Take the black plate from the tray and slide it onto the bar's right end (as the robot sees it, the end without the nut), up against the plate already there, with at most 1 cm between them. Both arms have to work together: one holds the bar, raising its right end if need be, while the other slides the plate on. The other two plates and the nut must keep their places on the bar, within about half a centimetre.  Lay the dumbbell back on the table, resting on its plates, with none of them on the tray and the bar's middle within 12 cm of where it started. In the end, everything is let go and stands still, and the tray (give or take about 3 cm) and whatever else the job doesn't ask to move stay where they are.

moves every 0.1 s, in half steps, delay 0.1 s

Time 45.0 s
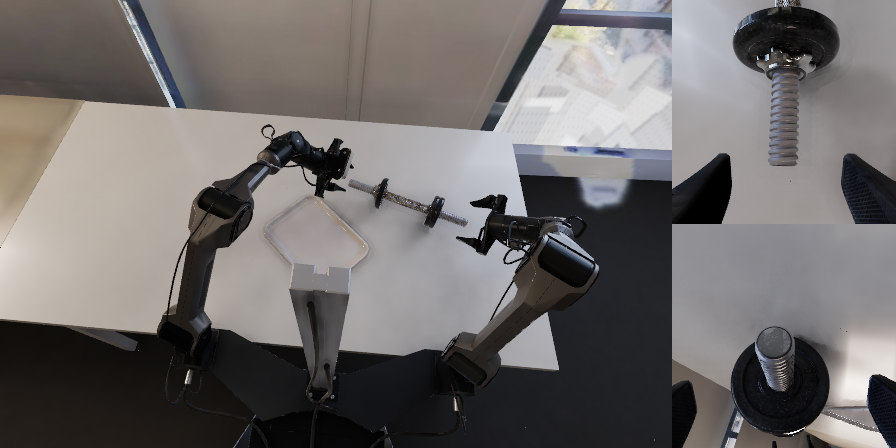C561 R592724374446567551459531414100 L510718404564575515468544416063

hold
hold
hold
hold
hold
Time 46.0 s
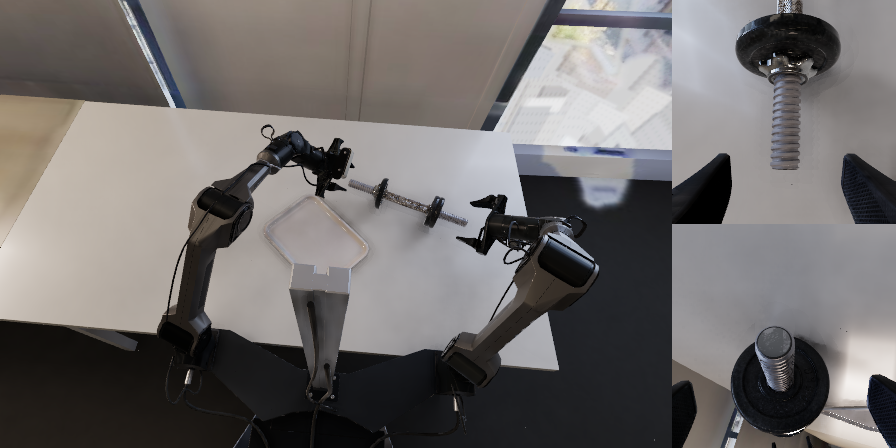C561 R592724374446567551459531414100 L510717404565575515469544416063

hold
hold
hold
hold
hold
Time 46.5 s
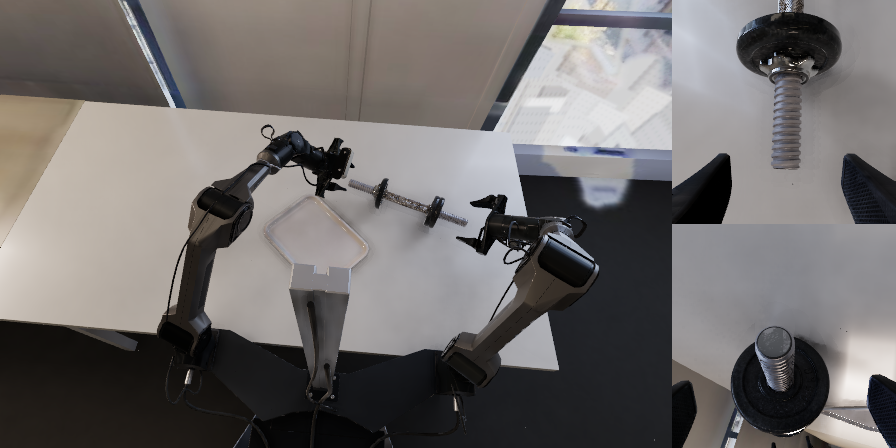C561 R592724374446567551459531414100 L510718404565575515469544416063

done
